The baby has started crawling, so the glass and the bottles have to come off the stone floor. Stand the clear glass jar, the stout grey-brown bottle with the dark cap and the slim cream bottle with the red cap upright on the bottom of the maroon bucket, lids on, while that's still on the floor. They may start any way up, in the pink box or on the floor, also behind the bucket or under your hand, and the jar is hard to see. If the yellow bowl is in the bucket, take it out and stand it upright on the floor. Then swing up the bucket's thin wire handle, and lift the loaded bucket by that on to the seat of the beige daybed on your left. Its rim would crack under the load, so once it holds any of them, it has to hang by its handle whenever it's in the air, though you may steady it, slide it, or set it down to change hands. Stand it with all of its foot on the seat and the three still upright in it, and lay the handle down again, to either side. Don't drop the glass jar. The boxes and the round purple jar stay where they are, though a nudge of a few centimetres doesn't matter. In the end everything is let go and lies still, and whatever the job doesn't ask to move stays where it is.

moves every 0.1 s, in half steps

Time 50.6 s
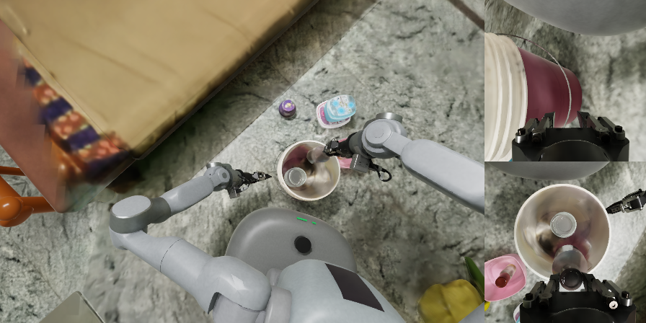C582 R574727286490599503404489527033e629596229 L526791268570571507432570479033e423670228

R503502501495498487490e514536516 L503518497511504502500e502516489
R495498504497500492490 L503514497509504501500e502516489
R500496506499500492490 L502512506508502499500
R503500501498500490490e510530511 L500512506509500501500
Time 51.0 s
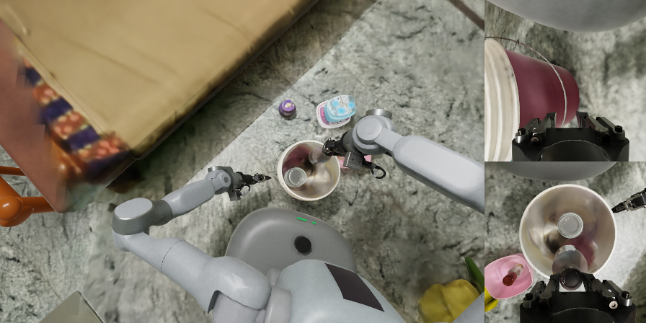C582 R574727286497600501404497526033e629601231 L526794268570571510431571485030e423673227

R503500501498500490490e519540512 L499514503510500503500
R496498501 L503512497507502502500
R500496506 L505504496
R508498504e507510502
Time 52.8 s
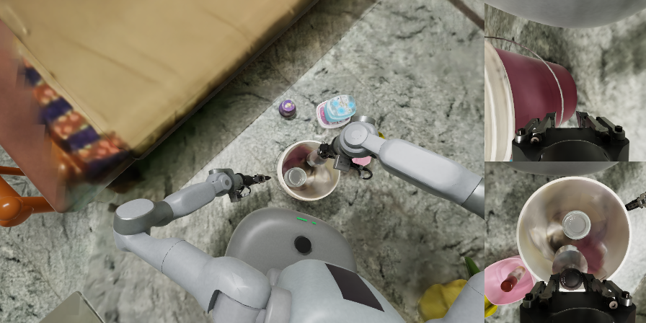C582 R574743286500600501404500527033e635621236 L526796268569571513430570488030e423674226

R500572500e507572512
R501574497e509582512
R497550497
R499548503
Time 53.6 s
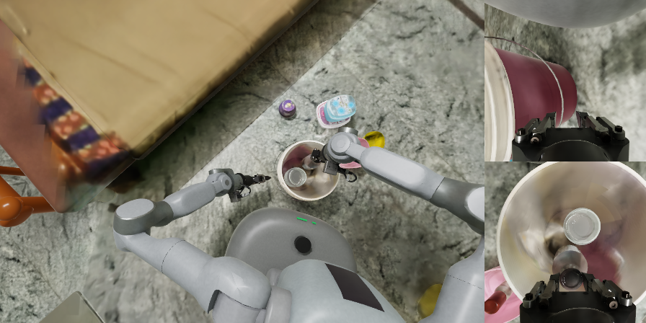C582 R574768285500600501404500526033e636644238 L526796268569571513430570488030e423674226

R498562505
R498576494e485564501
R499552496e491550499
R496550500
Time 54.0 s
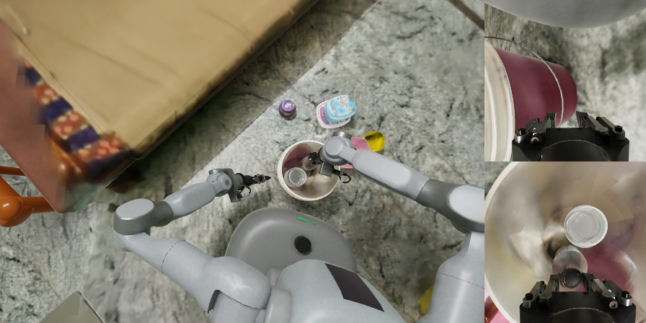C582 R575780285500600501404500527033e634654238 L526796268569571513430570488030e423674226

R495560504
R496566495
R497556497
R498548501
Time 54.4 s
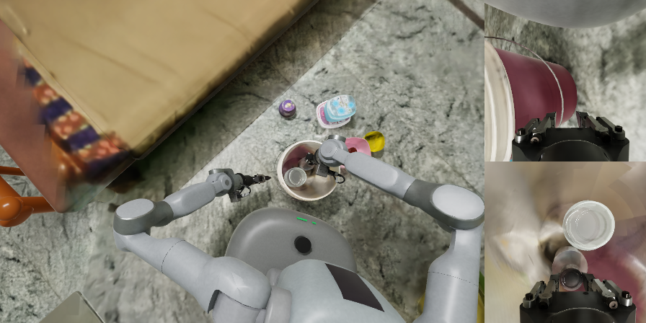C582 R574792285500600501404500527033e631661238 L526796268569571513430570488030e423674226

R497534499
R497522499
R496510501
R496504500
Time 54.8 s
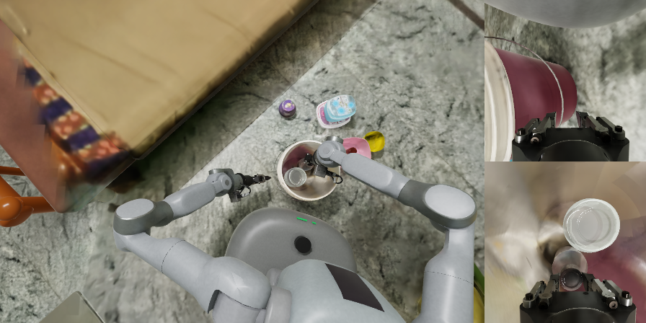C582 R574796285500600501404500527033e629664238 L526796268569571513430570488030e423674226

R496500500499498498515
R496500500499498498515
R498500501498500501513
R502500499498500501505
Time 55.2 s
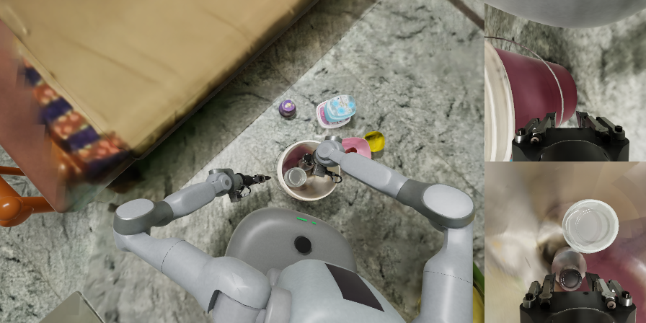C582 R574796285500600500404500526046e628664239 L526796268569571513430570488030e423674226

hold
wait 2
R500488500
R500476500
R501432502500504500500
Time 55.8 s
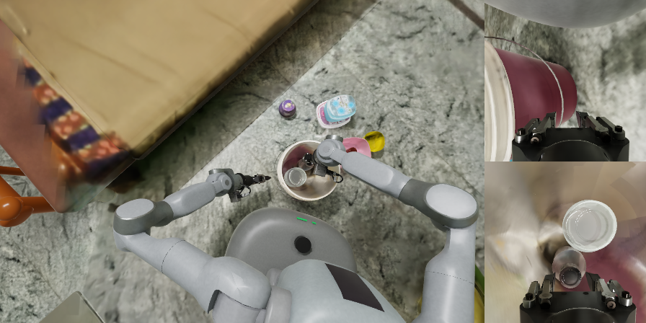C582 R574793285500600500403500526047e629663239 L526796268569571513430570488030e423674226

R502396499500508500500
R507380506503512501500
R514384503501516502500
R527386505501518502506
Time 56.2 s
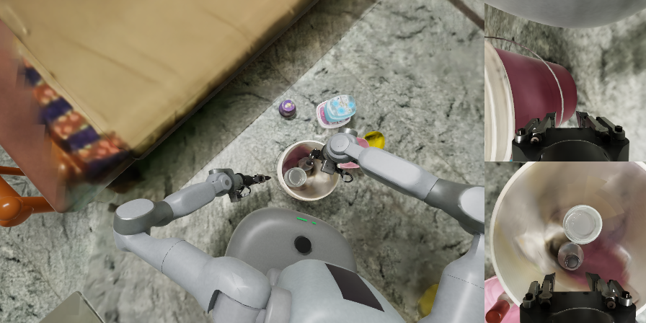C582 R576769285500600499407501536048e638648237 L526796268569571513430570488030e423674226

R536386512503518501506
R559406516502520499508
R579426522500522500505e559472463
R585466522500520500506e551494466
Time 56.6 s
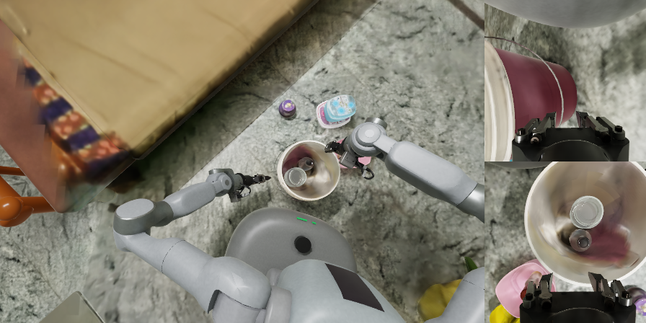C582 R589752288501600500413501549056e648639232 L526796268569571513430570488030e423674226

R576494521501516502500
R575508517500514500500
R554508512500510500500
R547524510500510500500
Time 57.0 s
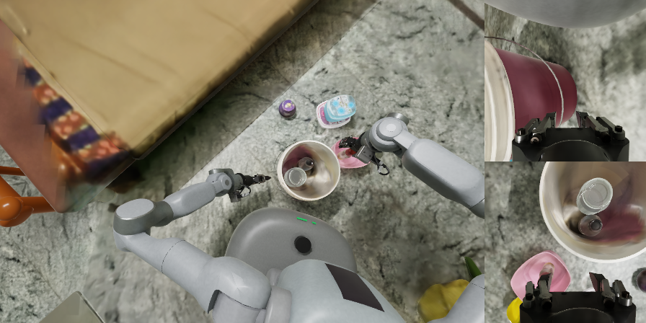C582 R601753291500600500417500556059e653640228 L526796268569571513430570488030e423674226

R547540512500510500500
R560550512499512498500
R544534509500510500500
R540538509500510500500
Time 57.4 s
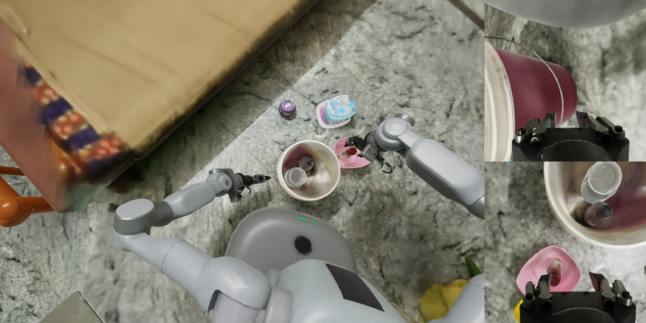C582 R609761294500600500421500561059e654644227 L526796268569571513430570488030e423674226

R543548512500510500500
R550558509499512498500
R539540507499510498500
R531532508500508500506
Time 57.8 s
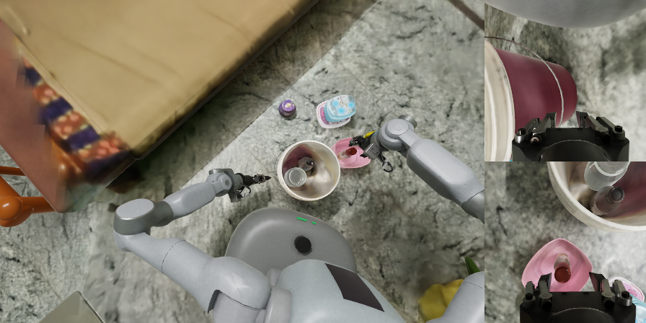C582 R617770295500600500426500567059e654649226 L526796268569571513430570488030e423674226

R525530510500506500506e492504507
R525530505500506500500e490502508
R521524505
R517518505499504498500
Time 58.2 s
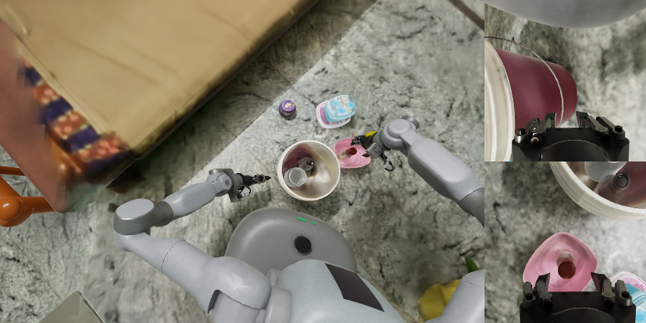C582 R621775296500600500428500569064e653650227 L526796268569571513430570488030e423674226

R511516502
R510512503
R510512503
R510512503500502500500e492494507
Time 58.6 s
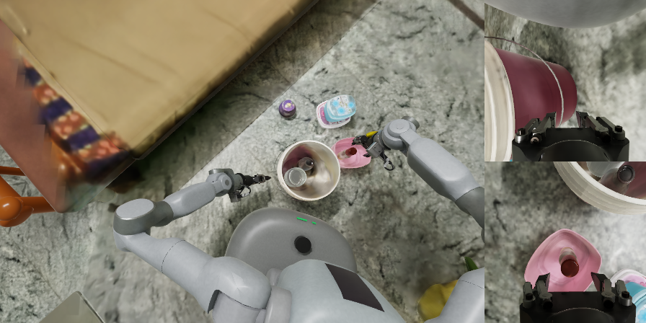C582 R623777297500600500429500570064e652651228 L526796268569571513430570488030e423674226

R508512504e490492508
R510508503
R505504502
hold
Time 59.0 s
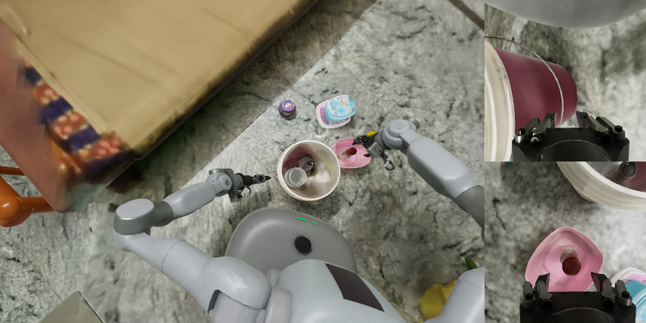C582 R624779297500600500429500571064e651651229 L526796268569571513430570488030e423674226

hold
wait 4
R497520499
R497538499
R499560496
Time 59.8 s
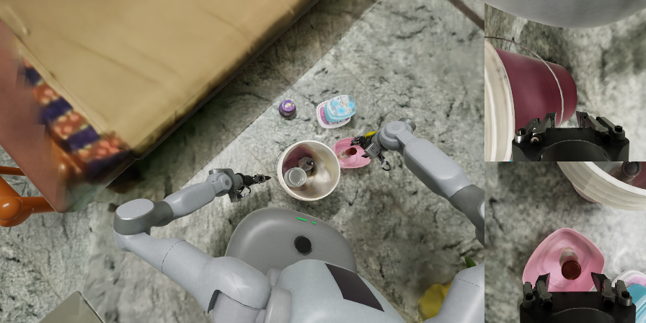C582 R624784297500600500429500571064e650654229 L526796268569571513430570488030e423674226

R501568502
R502550499
R503530501
R502524506e481506511
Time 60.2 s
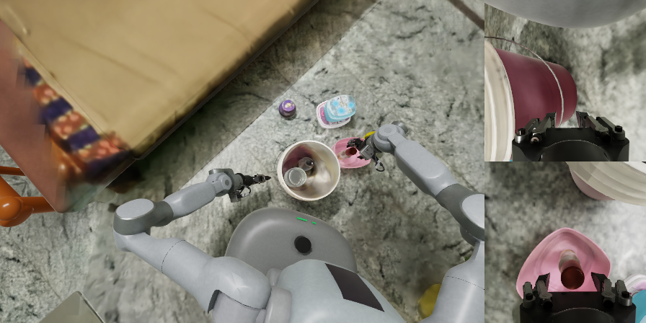C582 R624793297500600500429500571064e646660230 L526796268569571513430570488030e423674226

R500524500e481502511
R504516499
R503506501
hold
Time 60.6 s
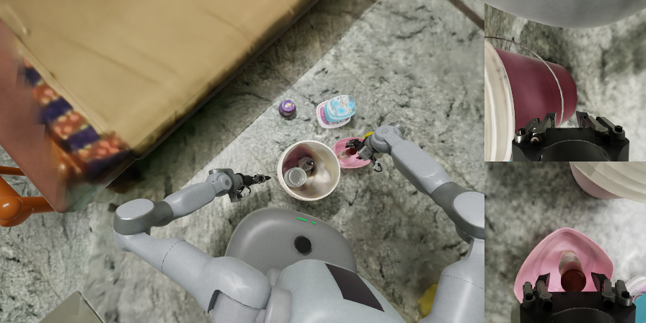C582 R624796297500600500429501571064e643661232 L526796268569571513430570488030e423674226

R500500500500502500460
R500500500500502500460
R500500500500502500460
R500500500500500500464
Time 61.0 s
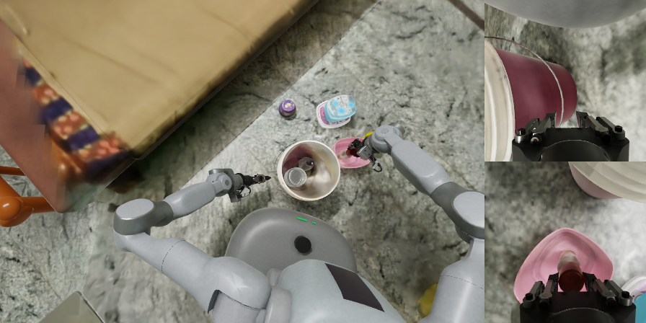C582 R624796297500600500430500571037e643661232 L526796268569571513430570488030e423674226

R500500500500500500464
R500500500500500500464
R500478500
R497456499
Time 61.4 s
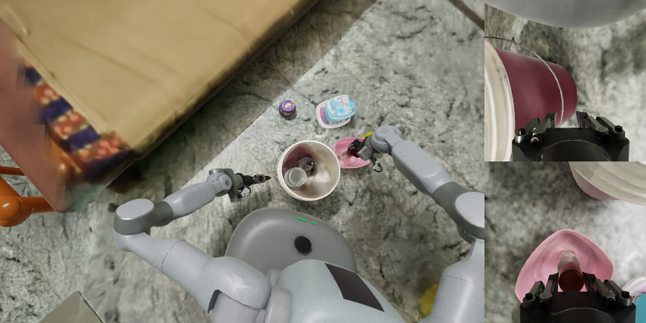C582 R623794297500600499430501571037e645659231 L526796268569571513430570488030e423674226

R489416498502504499490
R481394488500508500490
R468384482501506502490
R466386478501506502490
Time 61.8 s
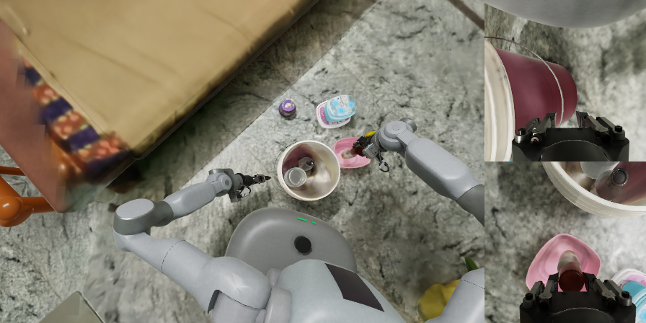C582 R620773295501600500434501575037e651645229 L526796268569571513430570488030e423674226

R463386475501508502490
R464384477501508502490
R464384477501508502490
R466384478501508502490
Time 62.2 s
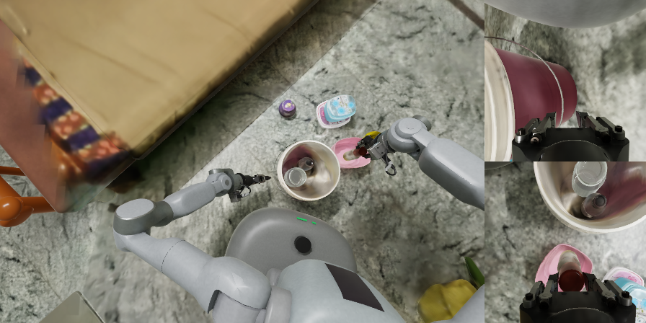C582 R614753291501600499438501579037e656632225 L526796268569571513430570488030e423674226

R466386478501506502490
R465384481503506501490
R456390474502508499490
R447396466500510500490
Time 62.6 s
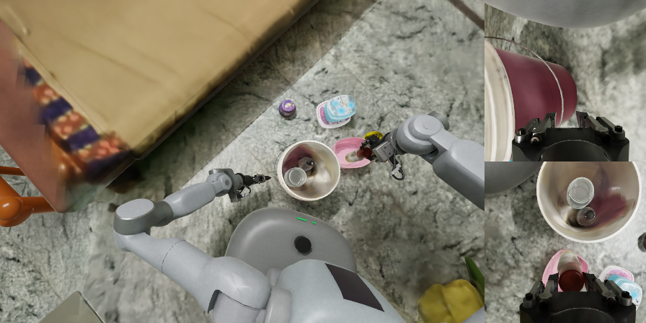C582 R605728285501600499445501583037e657619220 L526796268569571513430570488030e423674226

R439446463501506502490e485452495
R437492463503504501490e481470505
R443518455
R455512465499500498490
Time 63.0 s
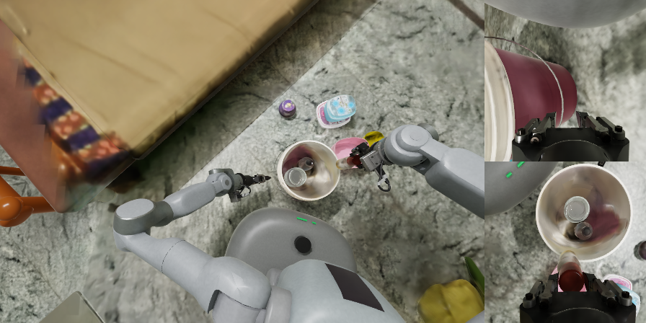C582 R595724278500600500448500585037e655613221 L526796268569571513430570488030e423674226

R461508474500502500490
R464508477
R466508478
R472506483500502500490
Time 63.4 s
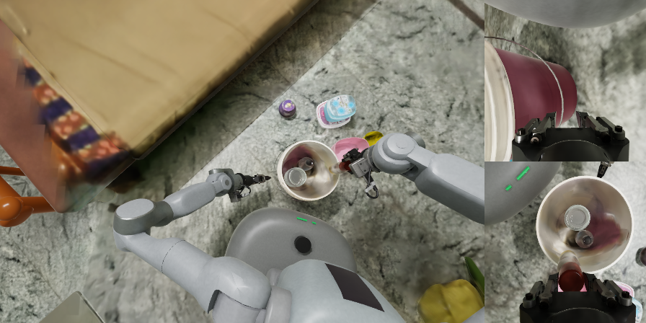C582 R588726273501600500449500586037e653614223 L526796268569571513430570488030e423674226

R475504486
R481504488
R484502491
R486502492
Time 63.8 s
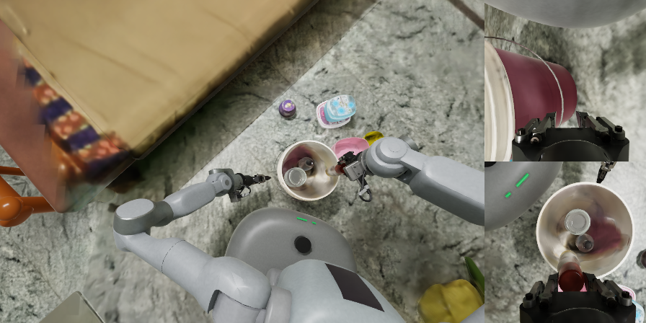C582 R585727271501600500450501587037e652614224 L526796268569571513430570488030e423674226

R485502493
R484502491
R486502492500502500490
R492502495
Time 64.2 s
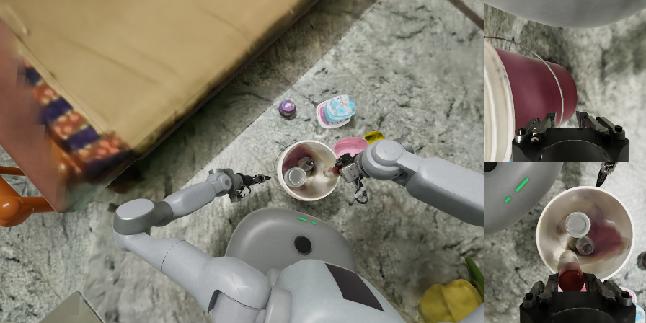C582 R583728270501600500451501587037e651614225 L526796268569571513430570488030e423674226

R495500498e496490500
Re496490500
hold
hold
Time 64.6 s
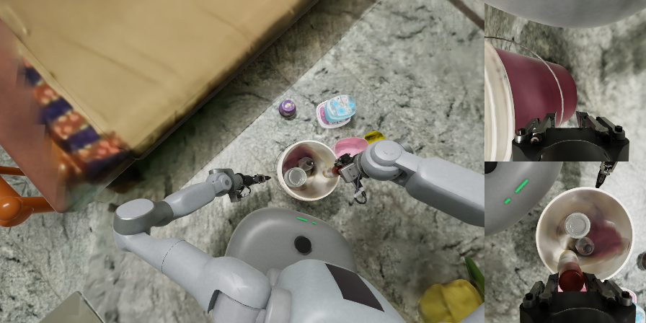C582 R582728270501600500451501587037e650613225 L526796268569571513430570488030e423674226

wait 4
R500516500
R498534501
R499556498
R501568502
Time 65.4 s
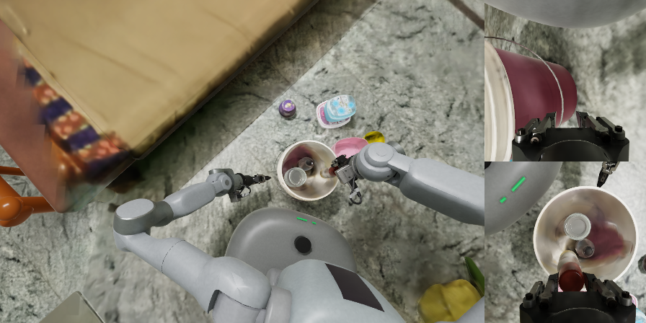C582 R581735270500600500450500587037e649618227 L526796268569571513430570488030e423674226

R502574499
R500574500
R501574502
R501576502
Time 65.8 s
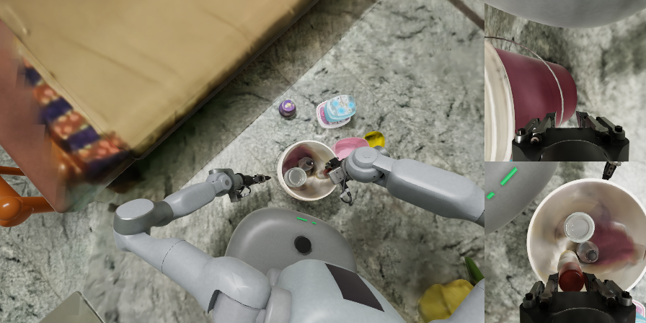C582 R581750270500600500451500587036e647627231 L526796268569571513430570488030e423674226

R503554501
R501552502
R500562506
R502576499e495562508
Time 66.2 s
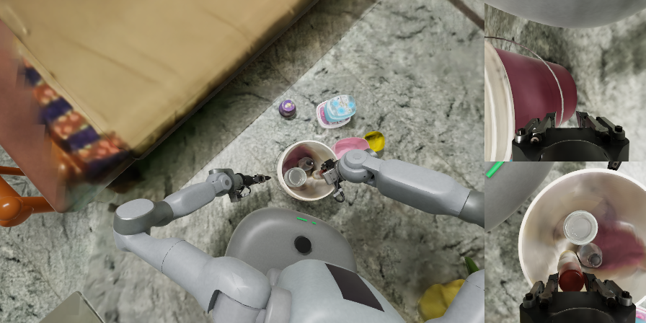C582 R581763270500600500450500587036e645635233 L526796268569571513430570488030e423674226

R502554499e499548503
R498552501
R499562509
R500576500
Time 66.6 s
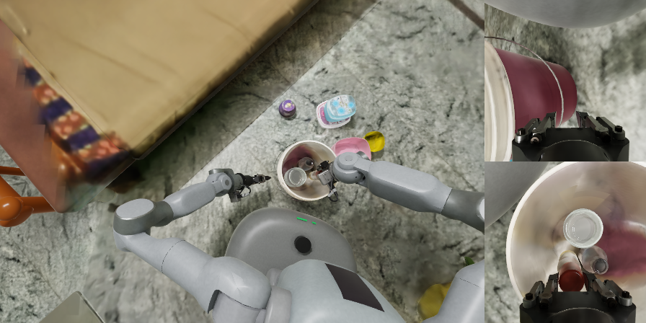C582 R580775270500600500451500587036e643644235 L526796268569571513430570488030e423674226

R503552501
R501552502
R500564506
R502570499
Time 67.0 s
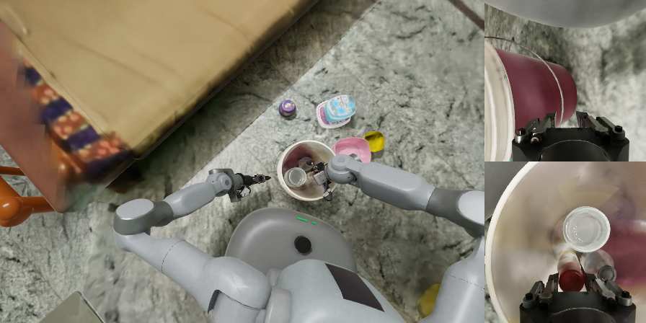C582 R580787270500600500451500587036e640653236 L526796268569571513430570488030e423674226

R503556501
R501548504
R501536504
R503524503
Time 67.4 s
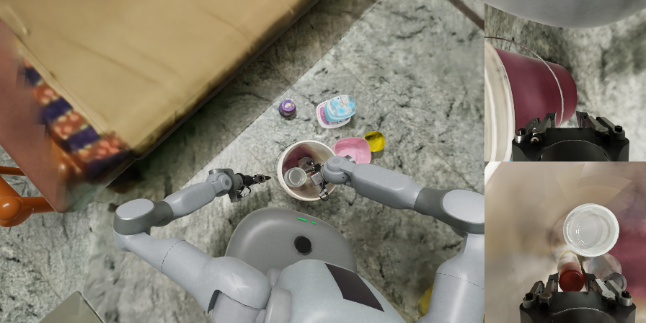C582 R580795270500600499451501587036e637659236 L526796268569571513430570488030e423674226

R501510504
R503504501
R501502502500500500515
R503502501500500500515
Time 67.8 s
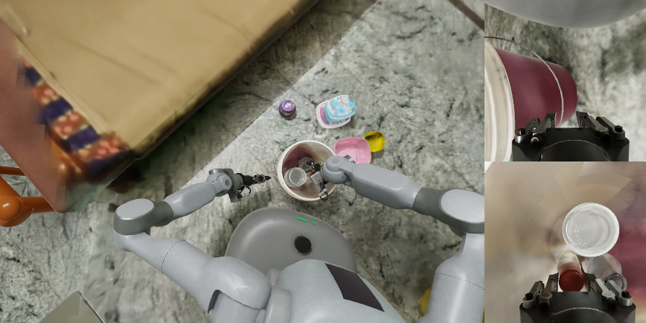C582 R580796270500600500451501587041e637660236 L526796268569571513430570488030e423674226

R503502501500500500513
hold
hold
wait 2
R500488500
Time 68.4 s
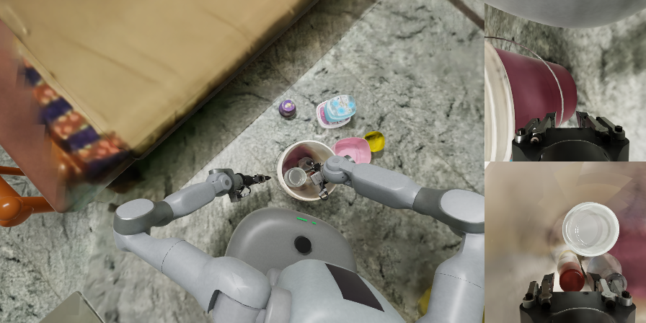C582 R580796270500600500451501587050e637660236 L526796268569571513430570488030e423674226

R500476500
R500450500 L504504500
R499432498500504500500 L508506499
R500424500501506502500 L509508501500498500500
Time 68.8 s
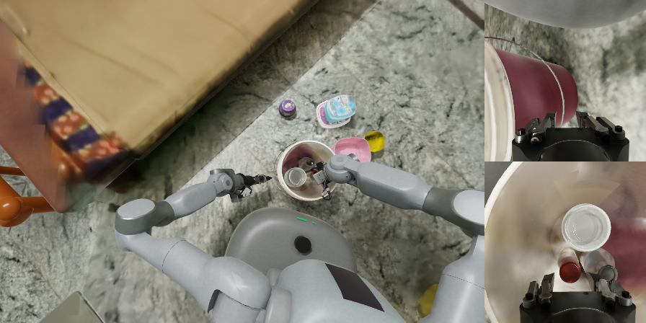C582 R580786271501600500452500588050e640653236 L527796268569571513430571488030e424675226

R499448496 L504506500
R502448495500504500506 L506508500500498500500
R505436492497508499506 L510512498500496500500
R506424498500508500505 L514514497
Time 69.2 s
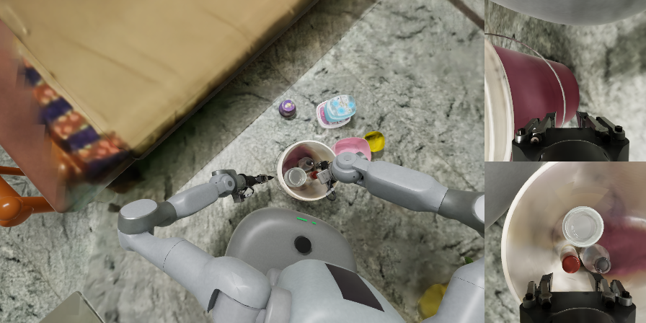C582 R581774270501600500456501590055e644645234 L530798268569571514431571487030e425677226

R506450498 L509510497
R508450493501506502510 L508508499498498501500
R515438488498510501510 L511510500500496500500
R517424494500510500507 L515512501
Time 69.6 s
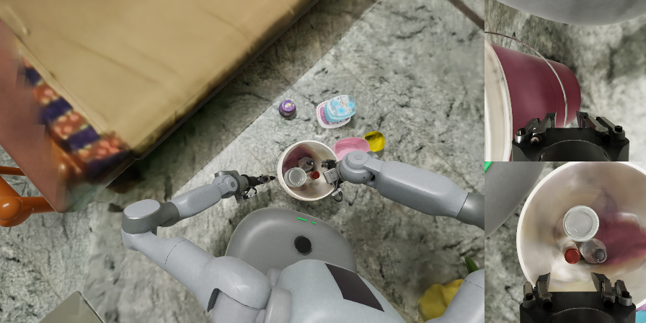C582 R583762269501600500460500592064e649638231 L532799268569570515431571486030e426680226

R511450494 L508510497
R520456490500506500511 L506510500499498503500
R534448483498510501511 L510512503
R541436485501512502508 L516512503
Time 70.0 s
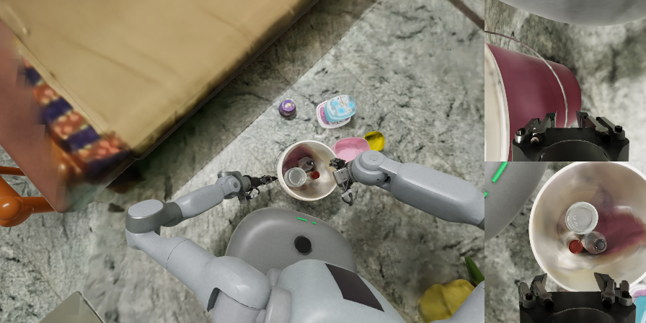C582 R588752268500600500465500594074e654631226 L534802268569571516431571484030e428682226

R526460488500508500500 L506510504
R536476482500508500509e522468473 L506510504
R554482474498508501509e532464460 L508512504
R572480471500510500506 L513514501
